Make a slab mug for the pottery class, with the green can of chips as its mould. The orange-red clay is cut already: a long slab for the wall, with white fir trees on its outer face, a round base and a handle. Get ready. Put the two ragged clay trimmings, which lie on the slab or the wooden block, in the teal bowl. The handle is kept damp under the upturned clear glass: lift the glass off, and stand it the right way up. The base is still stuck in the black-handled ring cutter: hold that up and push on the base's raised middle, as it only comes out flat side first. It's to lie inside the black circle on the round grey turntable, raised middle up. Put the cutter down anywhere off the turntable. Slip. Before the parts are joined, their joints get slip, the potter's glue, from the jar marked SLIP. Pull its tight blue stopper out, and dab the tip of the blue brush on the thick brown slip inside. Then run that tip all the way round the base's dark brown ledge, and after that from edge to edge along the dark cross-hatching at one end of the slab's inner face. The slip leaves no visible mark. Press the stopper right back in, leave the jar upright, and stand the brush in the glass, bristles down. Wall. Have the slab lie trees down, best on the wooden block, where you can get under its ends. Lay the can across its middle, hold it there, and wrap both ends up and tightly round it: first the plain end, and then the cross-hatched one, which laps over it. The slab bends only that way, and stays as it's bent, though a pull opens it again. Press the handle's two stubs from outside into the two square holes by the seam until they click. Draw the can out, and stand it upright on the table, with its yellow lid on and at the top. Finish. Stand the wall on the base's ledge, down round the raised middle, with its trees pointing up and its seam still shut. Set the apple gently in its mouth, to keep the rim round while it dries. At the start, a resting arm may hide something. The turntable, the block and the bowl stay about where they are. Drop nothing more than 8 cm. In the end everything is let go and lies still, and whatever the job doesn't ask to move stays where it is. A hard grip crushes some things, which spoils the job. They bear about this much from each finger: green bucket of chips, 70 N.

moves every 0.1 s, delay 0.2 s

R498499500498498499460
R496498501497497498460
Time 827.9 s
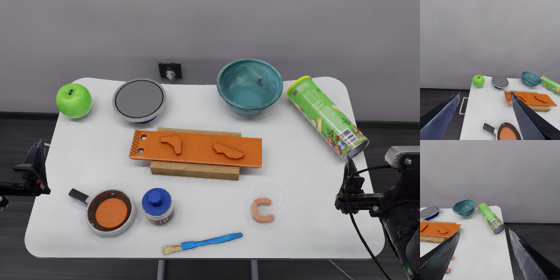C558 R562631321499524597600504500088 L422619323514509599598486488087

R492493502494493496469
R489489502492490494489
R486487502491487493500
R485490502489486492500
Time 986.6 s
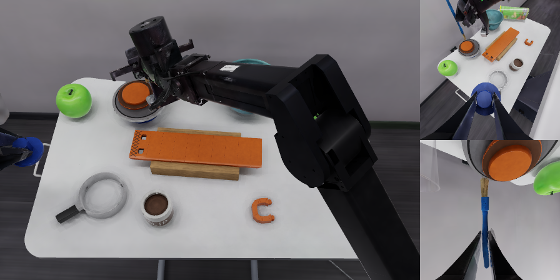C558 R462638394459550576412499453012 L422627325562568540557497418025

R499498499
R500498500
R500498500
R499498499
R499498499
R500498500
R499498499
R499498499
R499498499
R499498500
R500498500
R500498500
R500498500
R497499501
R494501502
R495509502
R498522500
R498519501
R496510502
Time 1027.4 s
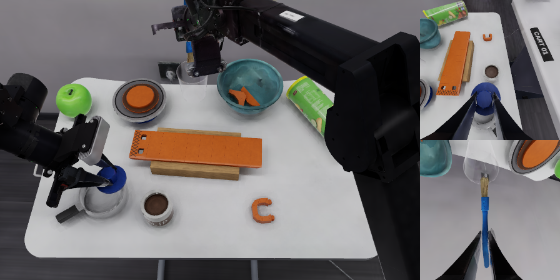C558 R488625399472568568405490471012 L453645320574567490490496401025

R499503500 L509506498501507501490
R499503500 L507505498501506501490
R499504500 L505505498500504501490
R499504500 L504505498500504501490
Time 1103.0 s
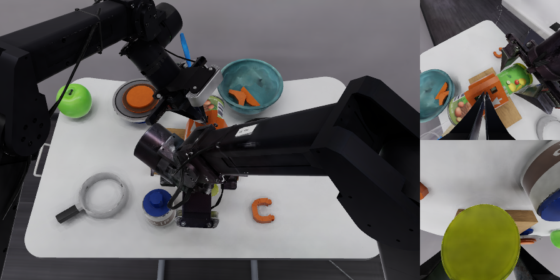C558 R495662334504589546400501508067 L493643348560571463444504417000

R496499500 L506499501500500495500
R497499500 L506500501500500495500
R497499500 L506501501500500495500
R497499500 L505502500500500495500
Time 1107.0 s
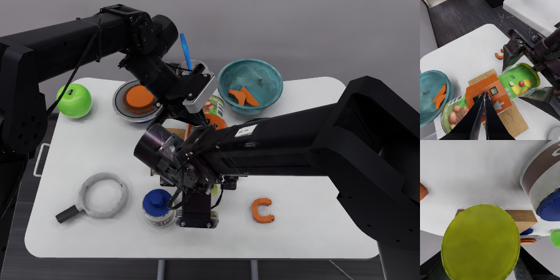C558 R494662334504589546400501508067 L493647348566566463446507416000

R498500500 L497511501502500504500
R498499500 L498511502502500503500
R497499500 L498511502501500504500
R497499500 L498511501501501504500
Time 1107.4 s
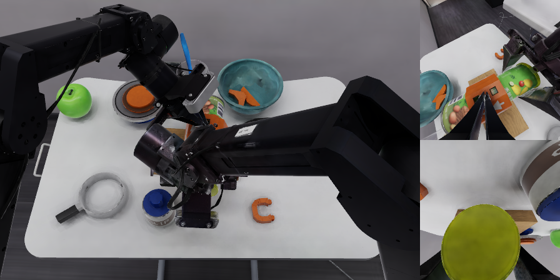C558 R494662334504589546400501508067 L493647348565566463446507416000

R498499500 L497506501501501504500
R498500500 L497501502502500503500
R498500500500499501522 L493488502502500503500
R498499500500499501522 L490476503
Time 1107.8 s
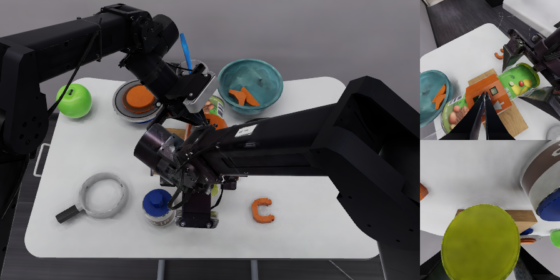C558 R494662334504589546400501508067 L493647348565567463445506416000

R499498501501500500516 L489469502
R504495507504501498500 L493465502
R505495508504502498500 L497476501500500497500
R505495508504502498500 L501486499500501497500
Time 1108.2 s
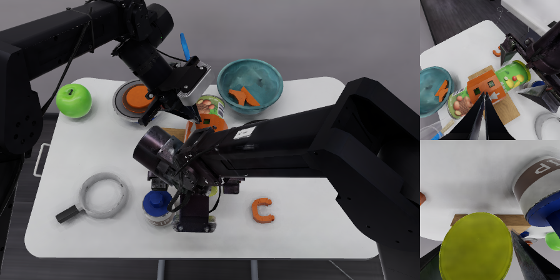C558 R493664332500591542400498506086 L489642349561570464445504416000

R505495508504502498500 L503492499500500497500
R505494508504502498500 L504493500501500497500
R505487505504502498500 L504493501501500497500
R504480501504501498500 L504492501501500496500
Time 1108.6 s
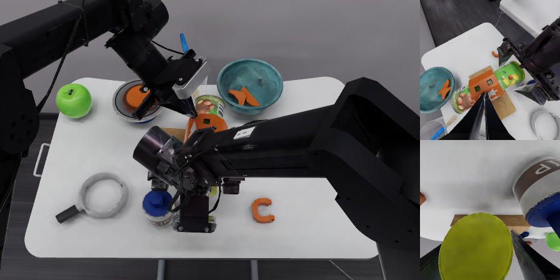C558 R493664332500591542400498506086 L488639348561570463445504417000

R504467496504502498500 L503490502500498496540
R503459492504503499500 L502488502499496497540
R504464494503503499500 L502487502499495497529
R509473495501506501500 L500483502497490498510
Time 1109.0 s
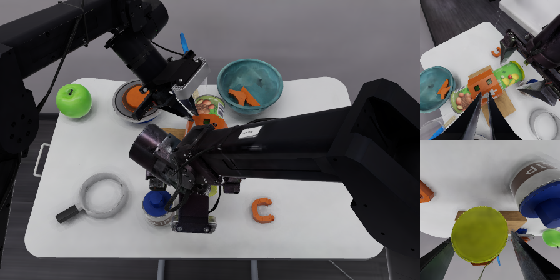C558 R492658330501591542400498505086 L488639348560571463445503416020

R514479495499510502500 L497479503494485498500
R518488495496514505500 L495476505493481499500
R521497497493517507500 L495474505492480499500
R522503499492519509500 L494474505491479499500
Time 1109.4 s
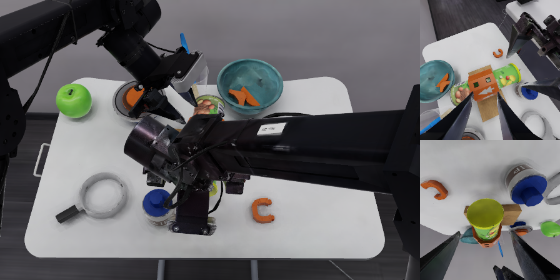C558 R494649326501592540401495512086 L486635348563571467457497410039

R521504500493519509500 L495474503491479499500
R520504499493519509500 L495475504491479499500
R519504500493519509500 L495475504492480499500
R519504500493519510483 L497477502492480499500
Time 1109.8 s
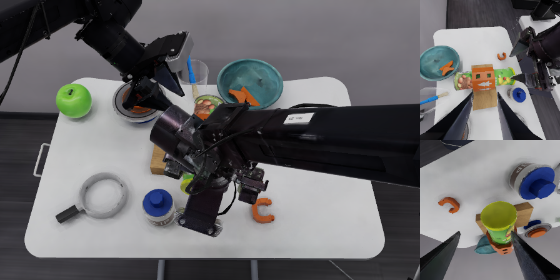C558 R502652324498596528407488534086 L482629349567571477481485403039

R520505500493519509483 L499478500492479500500
R522507499492519508490 L504481497492479500500
R524508499492519507500 L509483495492479500500
R523507499492519507500 L512484493492480500500
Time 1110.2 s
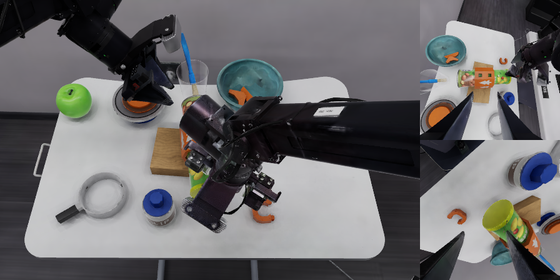C558 R507654322490598517419481555071 L480623349569571486507475404039

R521506500493518507500 L512483493492480500500
R518506498492518509500 L511483494492479500500
R517505499492518510500 L511483493493479500500
R517505500492518509500 L511484493493479500500
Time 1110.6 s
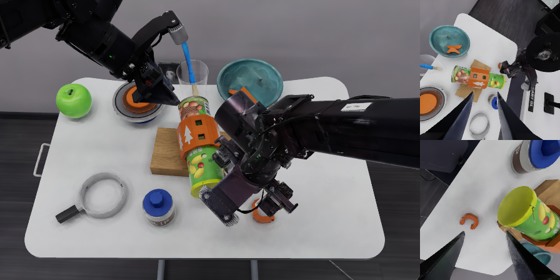C558 R515658320484598508435483574071 L482619346567574495532465412039

R517505500493518509500 L511484493493479500500
R518506499493518509500 L507487494492479500500
R518506499492518509500 L504490494492479500500
R517505500492518509500 L499493495492480500500
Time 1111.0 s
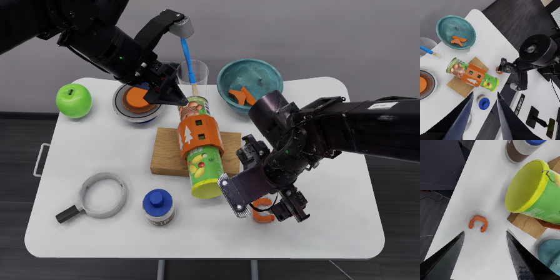C558 R522661318473596501456487589071 L485616342564577505555459427039

R517505500492518510500 L496495495493480500500
R516505499492517509500 L494496495493480500500
R515505499493516508500 L495496495493480500500
R509503500496510505500 L499495498496487498500
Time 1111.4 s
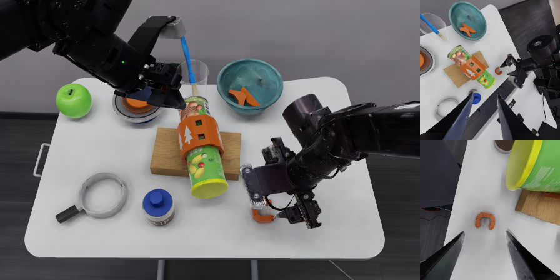C558 R528664317461592497478494597071 L483616340557581511573455449039

R507502501497507503500 L499495498496487498500
R505501501498505502500 L498496498496487499500
R506502500498505501500 L498495498497488499500
R504501500499503500500 L499496497497489499500
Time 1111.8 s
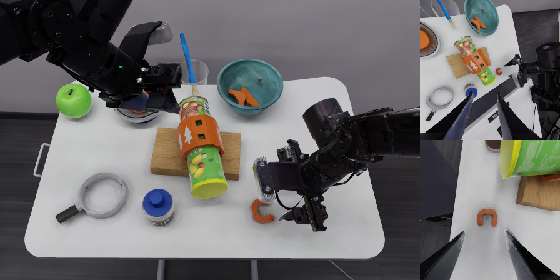C558 R531665316454589497490499599071 L481616338552584515583454468039

R503501501 L498496496496489499500
R502500501 L498496496496489499500
R502500501 L500496498498492498500
R502500501 L501496499498494498500
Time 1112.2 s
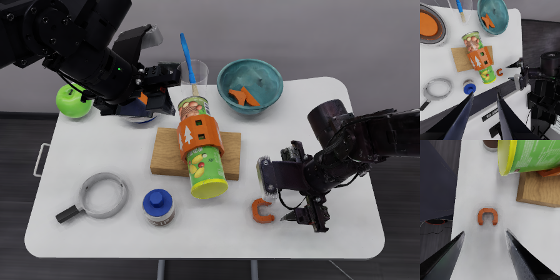C558 R531666316453588497492500600071 L479617336548586518588455483039

R502500501 L501496499498494498500
R502500501 L502495499499496498500
R502500501 L503494500501498498500
R502500501 L504494501
